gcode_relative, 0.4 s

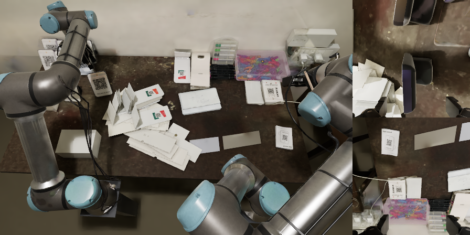R 368 -421 423, 48 -3 -88, 1 100 -2, 87. L 658 482 164, -34 -33 -88, 88 21 -42, 88. Camera -107 -8 1055, 46 3 -89, 4 -100 -1

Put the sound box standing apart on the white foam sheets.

T2 G91 G1 X-11.1 Y-2.5 Z-11.6 A0.0 B-0.3 C0.7 S66.6
